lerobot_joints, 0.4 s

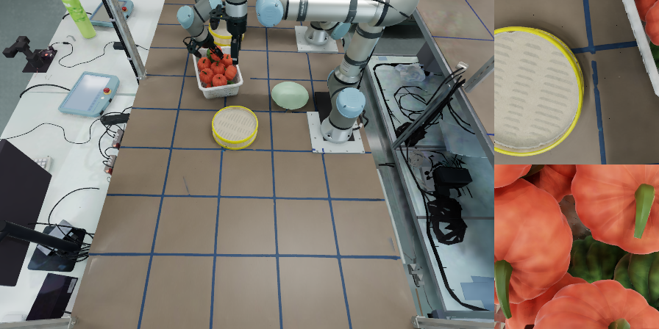R joints 113 -41 47 -69 -103 -16, 600 -40 128, -33 -38 -86, 69 -73 6, 72. L joints -90 -89 -91 -90 93 6, 487 247 333, 1 4 -100, -11 -99 -4, 89. Camera 460 1128 1017, -2 -49 -87, -100 -1 3
{"right_j1.pos": 113.0, "right_j2.pos": -40.8, "right_j3.pos": 46.9, "right_j4.pos": -69.1, "right_j5.pos": -103.3, "right_j6.pos": -16.0, "right_grip.pos": 81, "left_j1.pos": -90.5, "left_j2.pos": -88.9, "left_j3.pos": -90.7, "left_j4.pos": -89.9, "left_j5.pos": 92.6, "left_j6.pos": 5.8, "left_grip.pos": 100}

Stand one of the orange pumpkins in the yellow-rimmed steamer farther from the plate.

{"right_j1.pos": 107.2, "right_j2.pos": -59.2, "right_j3.pos": 70.0, "right_j4.pos": -91.4, "right_j5.pos": -102.8, "right_j6.pos": -22.6, "right_grip.pos": 51, "left_j1.pos": -96.8, "left_j2.pos": -92.7, "left_j3.pos": -92.3, "left_j4.pos": -85.0, "left_j5.pos": 92.3, "left_j6.pos": -0.1, "left_grip.pos": 100}
